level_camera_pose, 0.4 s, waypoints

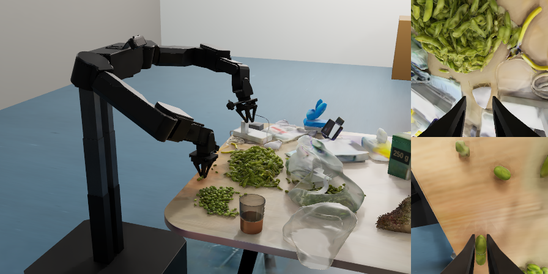R -8 802 1750, -1 100 -1, 84 1 -54, 14. L 198 660 2033, 24 95 -20, -62 31 72, 32. Camera 818, 0 34 94, 100 0 0
R498700688499600499584501446014 L549665758524595480438531572032

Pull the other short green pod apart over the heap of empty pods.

R504686672492598520559521422012 L528665725537585462455553572034
